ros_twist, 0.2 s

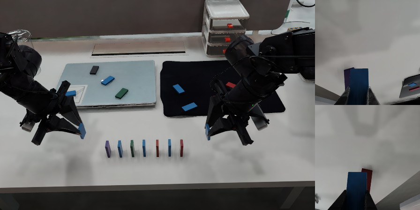R 289 -100 76, 6 47 -88, -98 -13 -14, 19. L 320 218 76, 3 -51 -86, 96 -23 17, 19. Camera -100 35 520, 74 -2 -68, -5 -100 -3

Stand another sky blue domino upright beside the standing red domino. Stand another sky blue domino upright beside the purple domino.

right_twist: {linear: {x: -0.012, y: 0.023, z: -0.034}, angular: {x: 0.17, y: 0.18, z: -0.20}}
right_gripper: {position: 0.000}
left_twist: {linear: {x: -0.033, y: -0.026, z: -0.029}, angular: {x: -0.11, y: 0.24, z: 0.22}}
left_gripper: {position: 0.000}
